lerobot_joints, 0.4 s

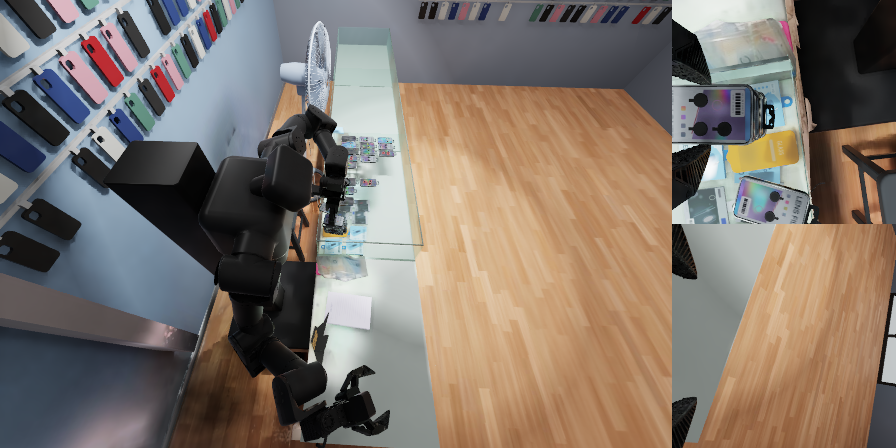R joints 8 -11 -45 -131 27 50 87, 374 -447 320, 75 29 -60, 38 -93 2, 95. L joints -24 73 -48 -146 -32 -32 -89, 187 198 249, 0 0 -100, 14 99 0, 54. Camera 224 -425 1208, -2 53 -85, 100 5 0
{"right_j1.pos": 8.1, "right_j2.pos": -10.6, "right_j3.pos": -45.0, "right_j4.pos": -130.5, "right_j5.pos": 26.6, "right_j6.pos": 49.8, "right_j7.pos": 86.6, "right_grip.pos": 100, "left_j1.pos": -24.2, "left_j2.pos": 73.1, "left_j3.pos": -47.8, "left_j4.pos": -145.8, "left_j5.pos": -32.1, "left_j6.pos": -32.1, "left_j7.pos": -88.7, "left_grip.pos": 57}

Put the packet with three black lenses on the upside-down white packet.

{"right_j1.pos": 8.1, "right_j2.pos": -10.6, "right_j3.pos": -45.0, "right_j4.pos": -130.5, "right_j5.pos": 26.6, "right_j6.pos": 49.8, "right_j7.pos": 86.6, "right_grip.pos": 100, "left_j1.pos": -23.6, "left_j2.pos": 79.0, "left_j3.pos": -46.4, "left_j4.pos": -146.0, "left_j5.pos": -32.7, "left_j6.pos": -36.1, "left_j7.pos": -83.1, "left_grip.pos": 50}
